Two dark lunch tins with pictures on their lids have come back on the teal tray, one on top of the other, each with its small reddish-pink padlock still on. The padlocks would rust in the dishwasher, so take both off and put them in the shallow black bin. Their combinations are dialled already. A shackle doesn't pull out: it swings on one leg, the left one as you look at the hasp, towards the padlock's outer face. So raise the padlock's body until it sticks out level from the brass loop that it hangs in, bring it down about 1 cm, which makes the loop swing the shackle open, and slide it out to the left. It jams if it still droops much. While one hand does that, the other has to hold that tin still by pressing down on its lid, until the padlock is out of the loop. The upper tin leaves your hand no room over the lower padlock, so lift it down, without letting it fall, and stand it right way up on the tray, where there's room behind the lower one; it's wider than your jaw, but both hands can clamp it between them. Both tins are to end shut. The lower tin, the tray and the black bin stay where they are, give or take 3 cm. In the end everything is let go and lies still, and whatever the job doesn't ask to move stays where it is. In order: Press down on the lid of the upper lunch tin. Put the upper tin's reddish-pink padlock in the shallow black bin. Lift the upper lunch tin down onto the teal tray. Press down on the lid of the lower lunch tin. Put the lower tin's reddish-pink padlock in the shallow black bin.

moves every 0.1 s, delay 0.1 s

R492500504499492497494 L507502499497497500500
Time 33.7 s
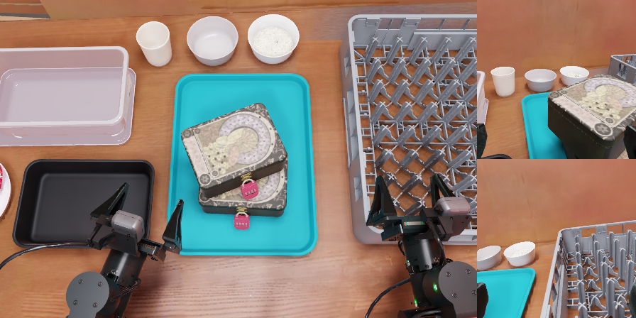C569 R561675317495499600599517505093 L454679310533504594594493468094

R484500509498485494494 L513505499495494500500
R475501512497478492490 L513504500493489500494
R468500511497473490493 L504501503494482500494
R466495509499471490490 L498495504495478499494
R465488508501470489493 L496490505496476498500
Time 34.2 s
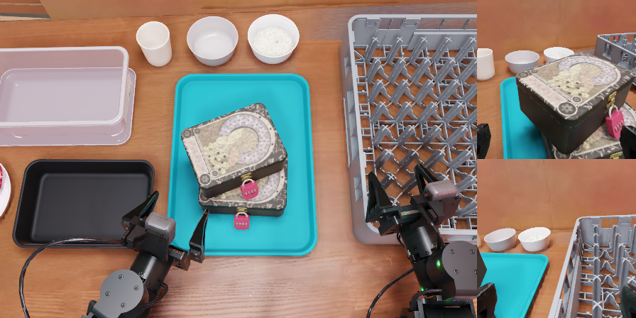C569 R556680322478507597597512521080 L466685307535516592593493465088

R465482508503469489490 L497489505496476497495
R466480509504470489493 L499490504497477497500
R467480509505470490490 L501490504497478496495
R468480509506471490493 L504489503498479494500
R470480510506471490490 L507488503498480493495
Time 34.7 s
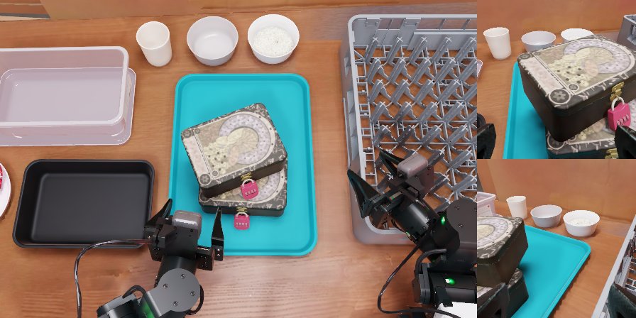C569 R542682326447518583585506553064 L471689306517527595599496484081

R471480510506471490493 L510489502498481493500
R471481510507471490491 L512489502498482491495
R472481510508471490494 L515488502499483490500
R470482510508470490490 L517489501499484489495
R469481510509470491493 L520488502500484487500
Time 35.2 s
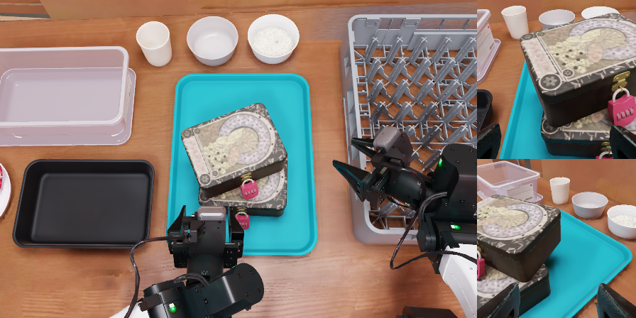C569 R532683330426530560564504577049 L475692304497539592600504501074

R469480511511470491491 L522490502500484487500
R470482511512470492493 L523492502500485487500
R471483512512470492492 L525495503500485487495
R471485512513470493495 L526498504500486487495
R471486512514470494495 L527502506500487488500
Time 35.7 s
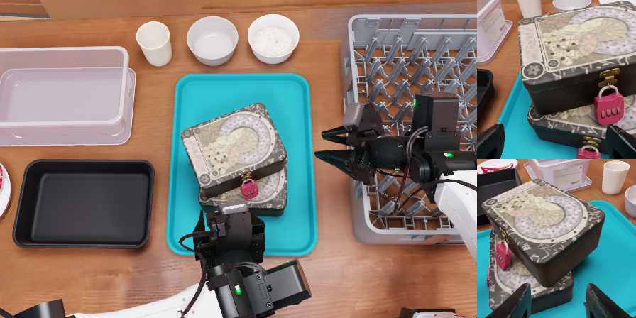C569 R521684332414541529534506594036 L482693303482546587598504518068

R471488511514470495500 L526507507498488489500
R471491511514470495500 L524510508498490491500
R471494511514471496500 L521512509498491492500
R473497510513473497500 L517511509498493494500
R477499508512476497500 L513509510499494496500
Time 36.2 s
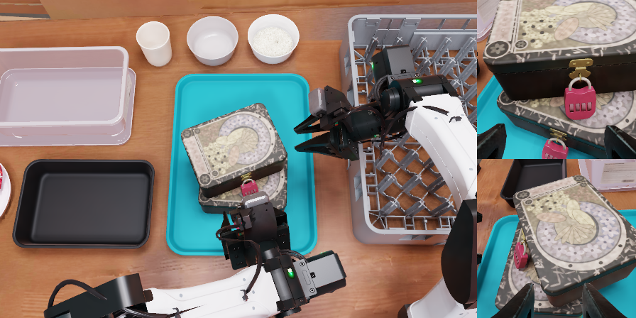C569 R511684332413549496499507600032 L491698304474551582595499530067

R481500508512479497500 L511507509499495497500
R486498507511485499500 L507504507500496498500
R488499506510488499500 L506502507500497498500
R488499505507489499500 L506501507500497498500
R487499504505489499500 L507502508500497498500
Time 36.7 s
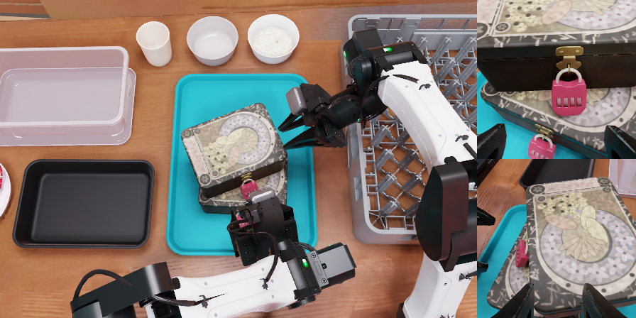C569 R506686333417553482480503598032 L493702306472553580594499534067

R487501504504489499500 L507503507500497499500
R487501504504489499500 L507504507
R488500504505490499500 L506503507
R490499504505493500500 L505500506
R493498503505495501500 L504498506
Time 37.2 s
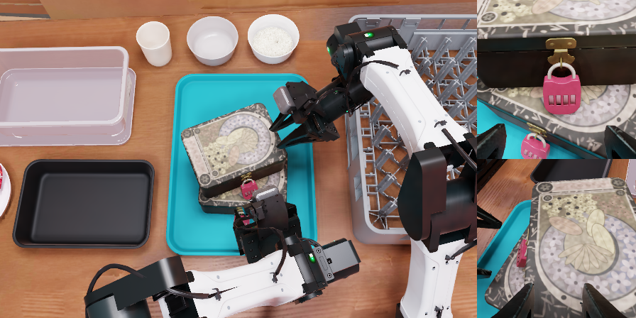C569 R503687333422556472468504595032 L495704307470555578593500536067

R494497502503497501500 L504497505
R494497502503498501500 L504497505
R494497502502498501500 L504497505
R495498501 L503498504
R497498501 L501499503
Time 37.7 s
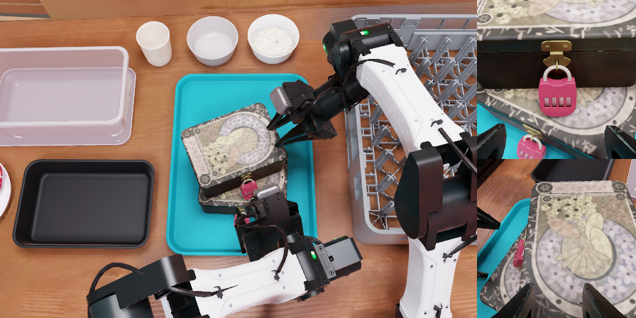C569 R501687333423556471466501594032 L496704308470555578593499537067

L500499502
hold
hold
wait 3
R499510498501500501500 L495500501500501502500
R498520497 L490501501500502505500
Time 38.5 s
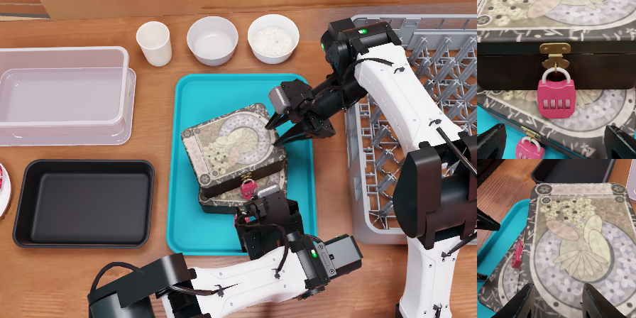C569 R501687333423557471465500594032 L496704308470554578593498537067

R500526494499500499500 L488504506500502506500
R503524491497500497500 L486507509500502506500
R508526492497500493500 L485511511499502506500
R512530493497499489500 L484515510497502507500
R512528493497499489500 L485512505496502507500
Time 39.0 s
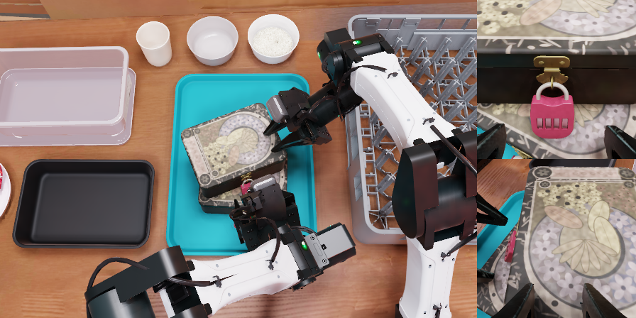C569 R500693333423557471464499593032 L495706313470553580593496538067

R515533492496499487500 L487512503496502507500
R517538492496498485500 L489512502497502505500
R519542491496498483500 L489512502497501505500
R521545491496498482500 L488512500497501505500
R521546490495498481500 L490511498497501505500
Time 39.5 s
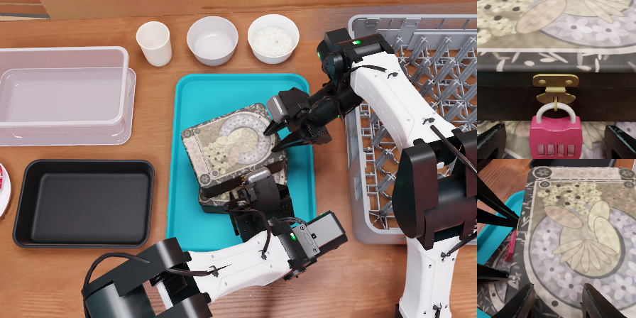C569 R500693333423557471465499593032 L492708317469552580592496538067

R521545490495498481500 L493508497497501504500
R521545490496498482500 L497505498498501502500
R521545491496498482500 L499503499498500500500
R521545490496497482500 L501501500499500499500
R521545490496497482500 L502501500
R521545491496497482500 L502501499
R521545491496497482500 L502501499
R521545491496497482500 L501502498
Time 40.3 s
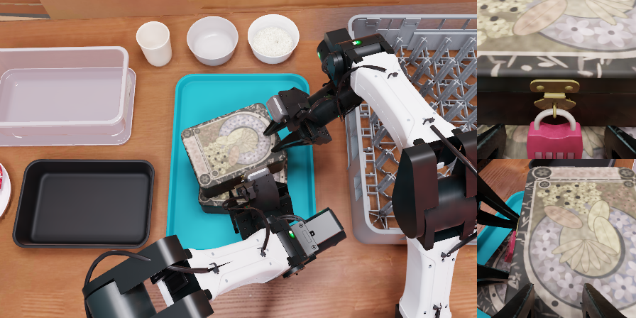C569 R500693333423557471465499594032 L492708318469552580592496538067

R521545491496497482500 L501502498
R521545491496497482500 L500502498
R521545491496497482500 L500502498
R521545490496497482500 L500502498
R521545491496497482500 L501502499
R521545491496497482500 L501502499
R521545491496497482500
R521545491496497482500
R521545491496497482500
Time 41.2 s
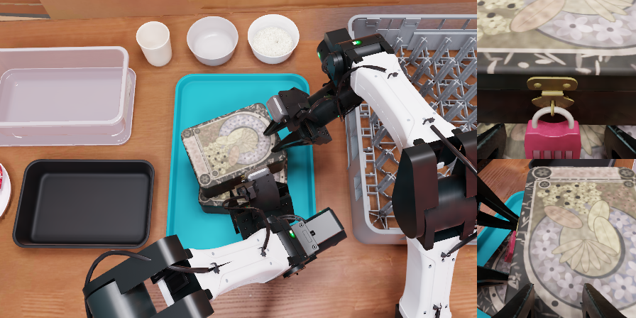C569 R500693333423557471465499594032 L493709318470553579592496538067

R521545491496497482500
R521545491496497482500 L500500500500500499460
R521545491496497482500 L500500500500500499460
R521545491496497482500 L499500499500500500472
R521545491496497482500 L499500499500500500488
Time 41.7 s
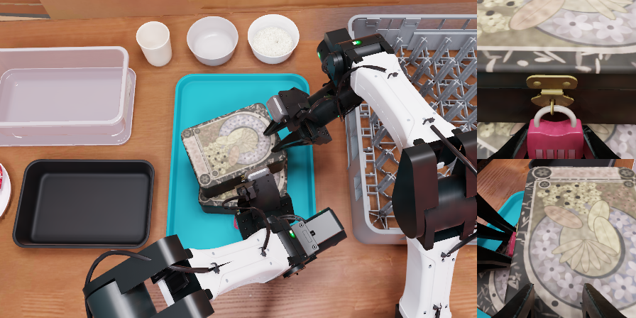C569 R500693333423557471465499594032 L493709318470553579592496538031

R521545491496497482500 L499499500500500500488
R521545491496497482500 L499499500500500500488
R521545491496497482500 L500497499498500499490
R521545491496497482500 L501494498497501498490
R521545491496497482500 L502495497494502496490
R521545491496497482500 L504497496491502494490
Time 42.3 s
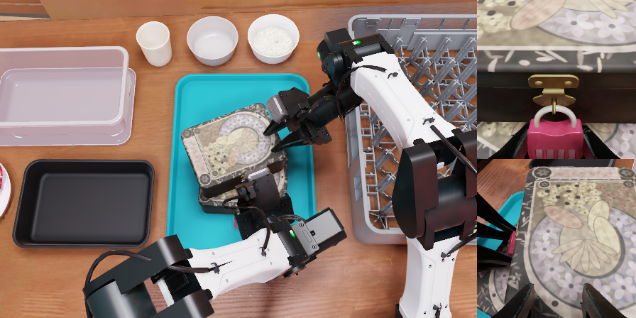C569 R500693333423557471465499594032 L492709317470554578592497538031

R521545491496497482500 L505497494486502493490
R521545491496497482500 L506498493483502491490
R521545491496497482500 L508497492480503489490
R521545491496497482500 L509497490478503488490
R521545491496497482500 L509496490477503488490
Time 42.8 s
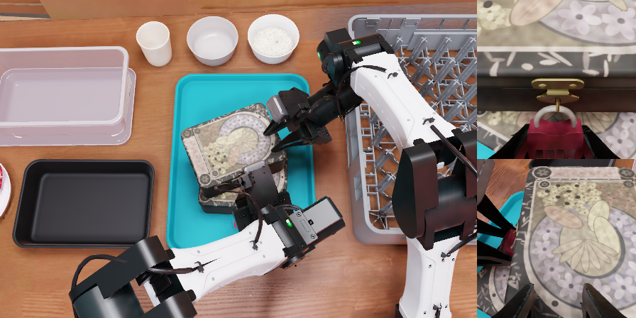C569 R500693333423557471465499594032 L493708315473569568592498539031

R521545491496497482500 L510496490477504487490
R521545491496497482500 L510498489476504487490
R521545491496497482500 L510500488475504488490
R521545491496497482500 L510500488475504488490
R521545491496497482500 L510500488475504488490
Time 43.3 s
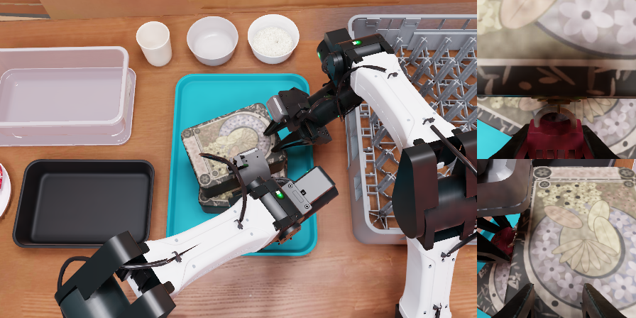C569 R500693333423557471465499594032 L494708312481587545592499540031

R521545491496497482500 L510499488475504488490
R521545491496497482500 L510498489476504488490
R521545491496497482500 L511498490476504488490
R521545491496497482500 L510498491477504488490
R521545491496497482500 L509498493479503489490
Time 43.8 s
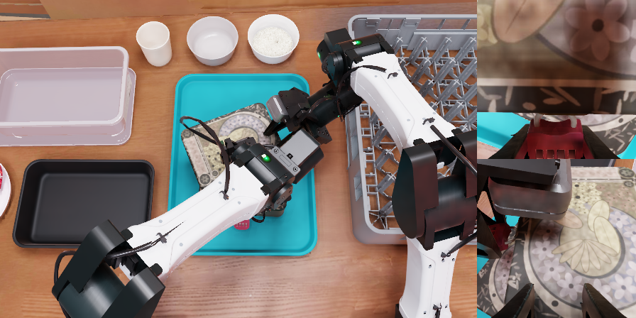C569 R500693333423557471465499594032 L494705310492598519592500540031

R521545491496497482500 L508497495482503490490
R521545491496497482500 L506499497487502493490
R521545490497496481500 L504502500490500494490
R520545489498495481500 L499511500492499497490
R520546489498495481500 L494520499494498499490
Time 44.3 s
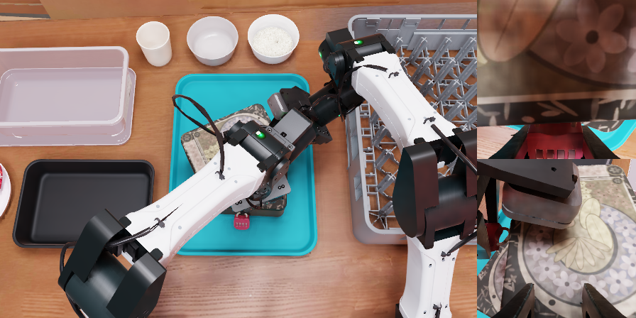C569 R501693334422556472467501594032 L496703308498600504592500538031

R520546489499494481500 L494524499494498500490
R520546488498494481500 L492523498493498500490
R520545488498494481500 L490522497493498502490
R520545488498494481500 L490521496493498502490
R520546488499494481500 L489521496493498502490
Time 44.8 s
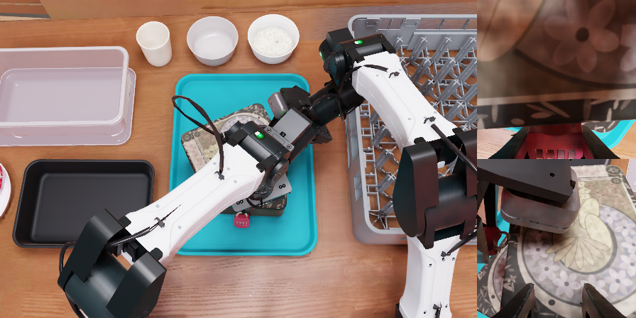C569 R501693334421555472467501595032 L497704308501600504592498538031

R520546489499494481500 L489521496493498502490
R520546488498494481500 L489521496493498503490
R520546487498494481500 L490519496493498503490
R520546487499493481500 L493517496494499503490
R520546487499493480500 L494516496494499503490
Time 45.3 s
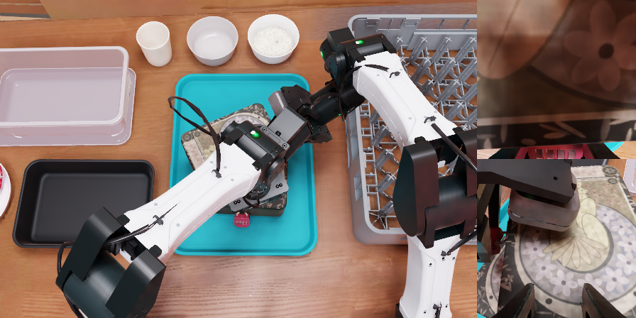C569 R501693335421555473468501595032 L496705309501600503592497539031

R520546486499493480500 L497511497496500503490
R519546486498494479500 L505499498
R519546486498494479500 L505499499
R519546486498494479500 L500499494500502500490
R519546486498494479500 L495499490499503501490
R519546486498494479500 L495500490499503501490
R519546485498494479500 L495499489500504500490
R519545485498494479500 L494497488499504499490
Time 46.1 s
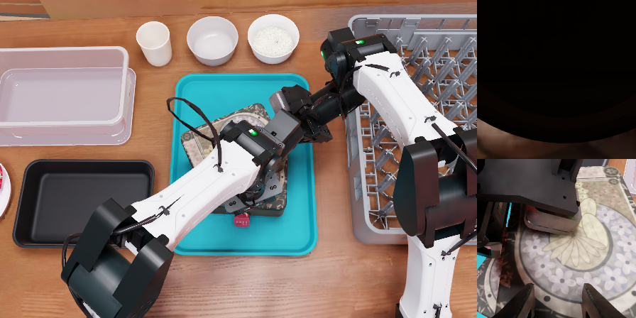C569 R501693335421555473468500595032 L493709308498600498591502541031

R520545485497494479500 L490493485500503497490
R520545485497494479500 L487490483501502495490
R520546487498494480500 L489488486501501496490
R521546488498495480500 L494487491500499498490
R523546490498496480500 L500487497
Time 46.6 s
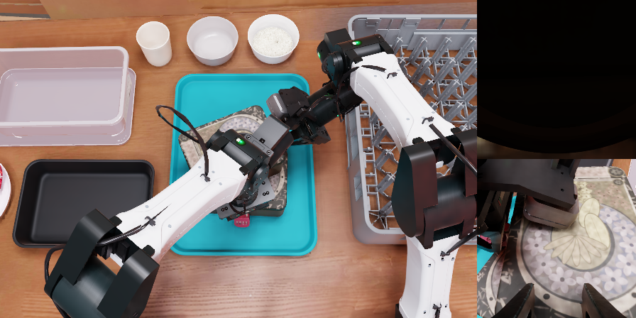C569 R500693334421555472466500594032 L491710306502600500592498538031

R523545489497496480500 L501487498
R523545488497496479500 L502487499502498499490
R523545489497496479500 L502487499502498498490
R523546489497496480500 L502488500502498498490
R523546489498496480500 L502488500502498498490
R523546489498496480500 L502488500502498498490
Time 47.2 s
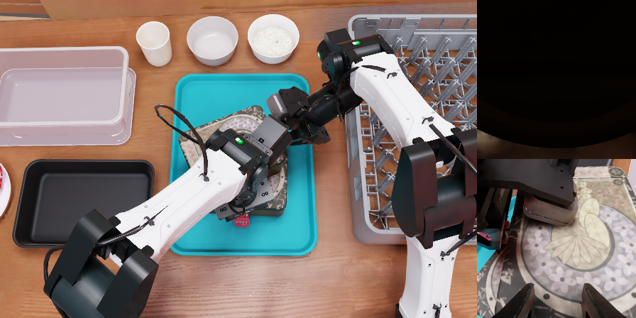C569 R500693334421555472466500594032 L490709305501600499592499539031

R523545488497496479500 L503488500503499498490
R523545488497496479500 L503489501503499498490
R523545489497496479500 L503489502503500498490
R523546489497496480500 L504490503504500498490
R523545489498496480500 L504490504504501498490
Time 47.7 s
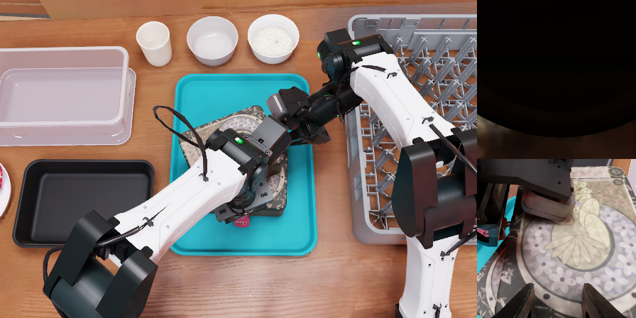C569 R500693334421555472466500594032 L489709304501600497591501541031

R523545489498496480500 L503492505504501498490
R523545489497496479500 L502495505503501499490
R523545488497496479500 L501498503
R523545489497496480500 L501499502
R523546489498496480500
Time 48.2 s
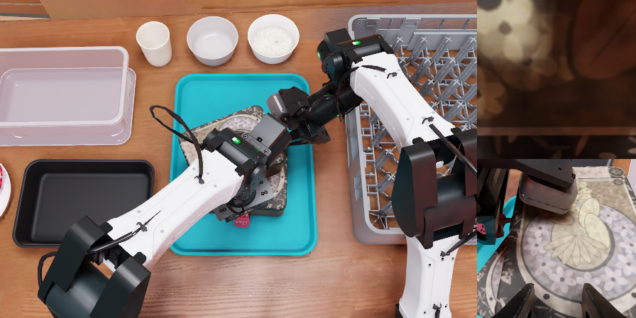C569 R500693334421555472466500594032 L490707304503600499591498541031

R523545489498496480500
R523545488497496479500
R523545489497496479500
R519537490498497483500 L488496491500506501490
R515530491499497487500 L477492482501512501490
R512525492499498489500 L470490477501515501490
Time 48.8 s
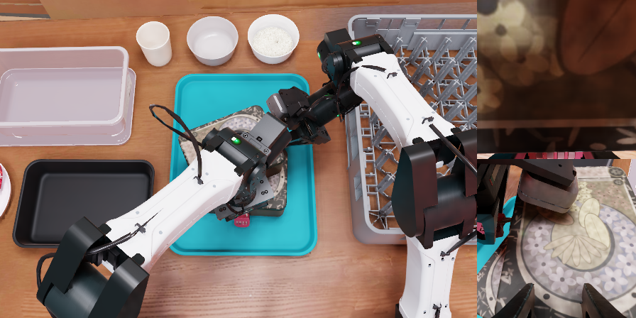C569 R500693334421555472466500594032 L490705304504600500592496539031

R509517492499498492500 L461497483500517502490
R506510493499499495500 L454505493499517503490
R503503494500499498500 L451511497498518504490
R503499494 L452511498497520504490
R503496495501499498500 L453510498498521503490
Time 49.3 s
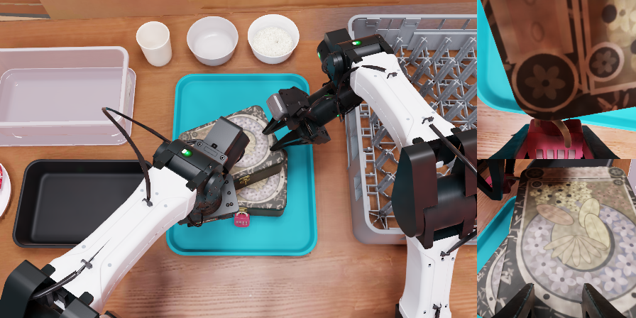C569 R500693334421555472466499594032 L475702302505600503597495522031

R502492496 L453510498498521503490
R507490502504500497516 L453510497498522502490
R511489508506500495516 L454510498498523502490
R514489513508500494508 L456510498498523501490
R520494519510500492527 L457510498498523501490
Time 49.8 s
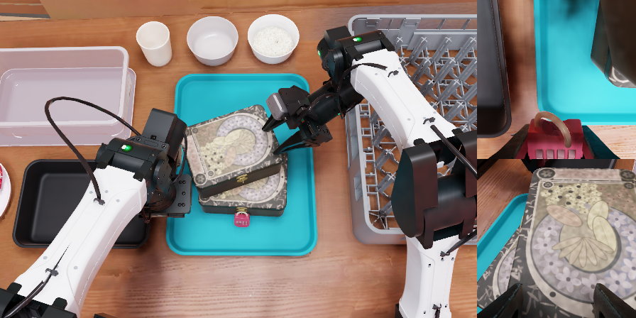C569 R501691333423557471465500593047 L455702305504600503600496502031

R523502522510501490526 L458510498498523500490
R528508524510501489512 L459511498498523500490
R523518519509502488507 L460511498498524500490
R516525514509502488507 L461513497497524499490
R511528509508502488500 L462514497497524499490
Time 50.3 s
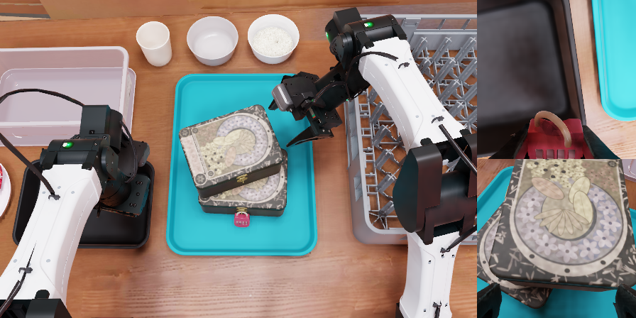C569 R506692341430568479463490592077 L436703308502600504598499480031

R509531501504502487500 L462517499496524498490
R505528497504503488500 L463518501496524498490
R501526495505502488500 L463517504497523497490
R503514493503503491500 L464517507499523497490
R505500495502503494500 L464519507500522497490
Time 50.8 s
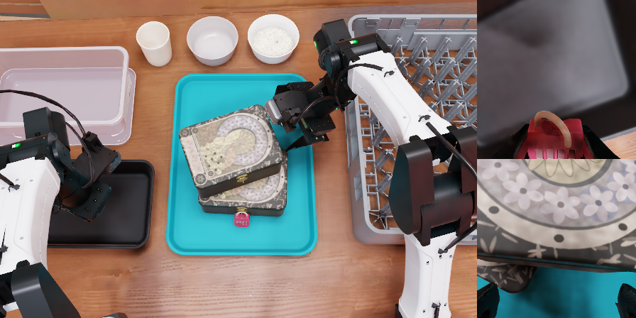C569 R507706344439577485461487591079 L418707309502600501591499458031

R507492497502503497500 L469520505499520496490
R506490498503503498500 L480527503499516496490
R505490498503503499500 L490532503500513496490
R505490498502503499500 L497534500499509495490
R504492498 L503530491496506494490
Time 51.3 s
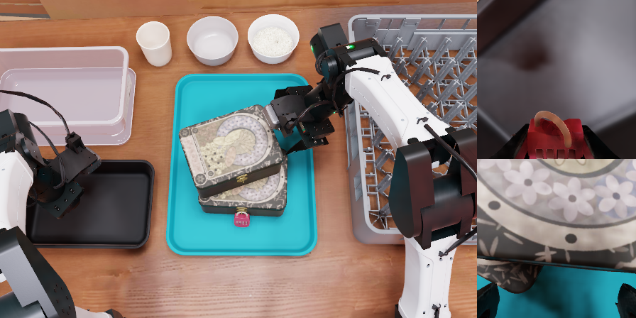C569 R507708343441580486461488591079 L405712314500600504582503443031

R503497499 L507530489495503494490
R503501499 L508528490496501494490
R502502500 L508528490495500494490
L509527489495500494490
L508525490496500494490
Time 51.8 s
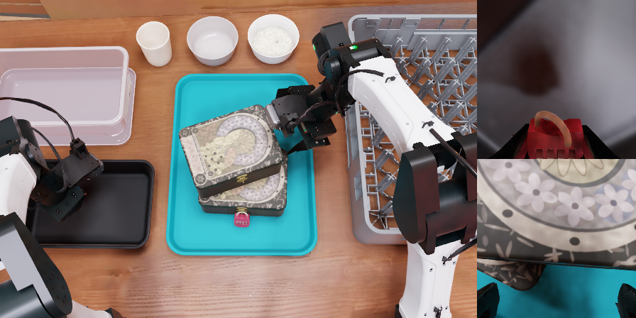C569 R508705343441580488463487592079 L404718315500600504579502439031

L509524489496500494490
L509524489496500494490
L509525489495500494490
L509522489495500494490
L509519488496499494490
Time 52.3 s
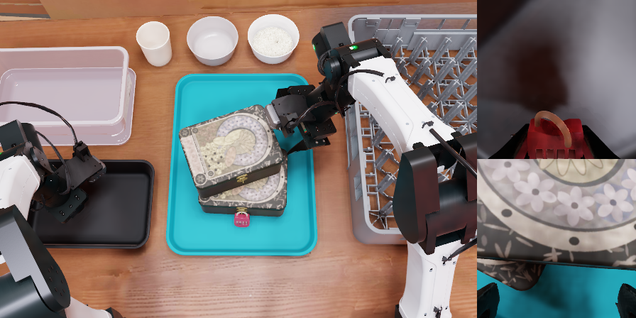C569 R508705343441580488463487592079 L404722315500600504579502438031

L509516489496499494490
L509515489496499494490
L508514490496499494490
L508514490496499494490
L507512491497500495490
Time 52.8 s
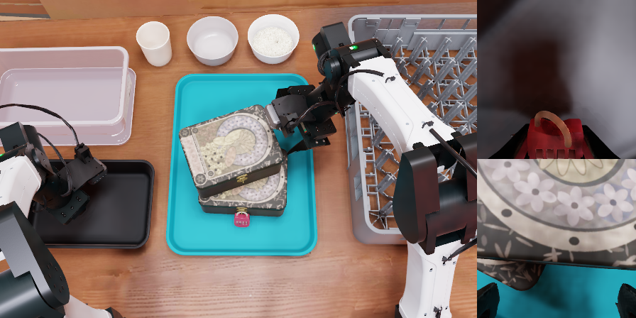C569 R508706343441580488463487592079 L405724314502600502579500439031

L505507494498500497490
L503503498
hold
hold
hold
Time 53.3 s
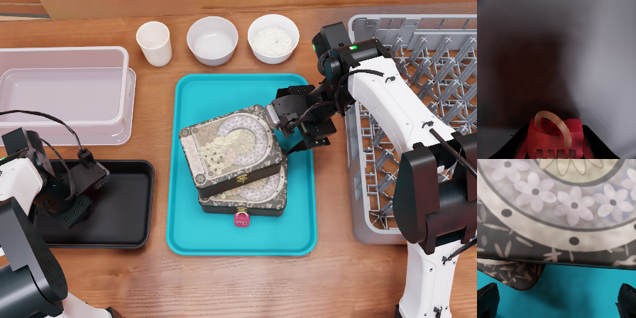C569 R508705343441580488463487592079 L406727312505600500579496439031

hold
L500500500500500500531
L500500500500500500531
L500500500500500500519
hold
hold
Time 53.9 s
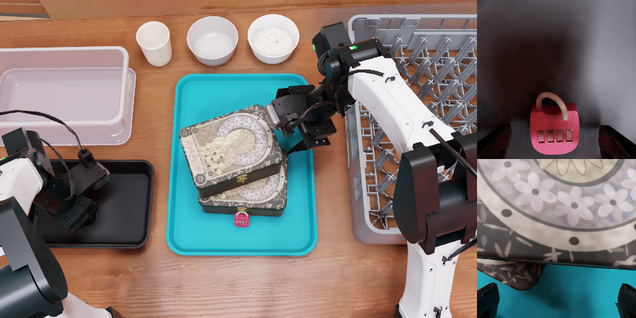C569 R508705343441580488463487592079 L406727312505600500579496439060

hold
L501477502503504497500
L502455504507509495500
L502433512512512493500
L500419524519514494500
L515424526522517493500
